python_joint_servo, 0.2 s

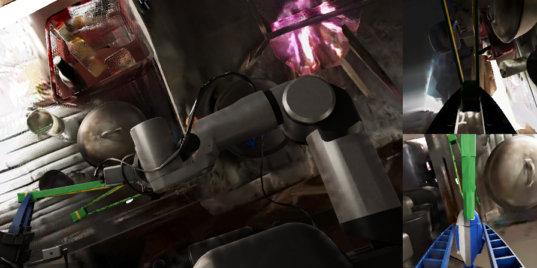R joints -89 -23 77 -96 102 -71 102, 295 109 123, 4 24 -97, 99 -14 0, 46. L joints 23 51 3 -78 -7 -56 142, 334 403 140, 88 -48 -6, 3 18 -98, 28. Camera 183 9 1001, 19 -7 -98, -32 -95 0
right.servo_j([-1.560, -0.410, 1.349, -1.684, 1.787, -1.242, 1.780])
right.gripper.move(0.046)
left.servo_j([0.408, 0.886, 0.061, -1.360, -0.130, -0.980, 2.481])
left.gripper.move(0.028)

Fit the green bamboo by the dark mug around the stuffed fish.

right.servo_j([-1.605, -0.318, 1.355, -1.560, 1.754, -1.226, 1.753])
right.gripper.move(0.001)
left.servo_j([0.481, 0.753, 0.127, -1.544, -0.288, -0.881, 2.432])
left.gripper.move(0.000)
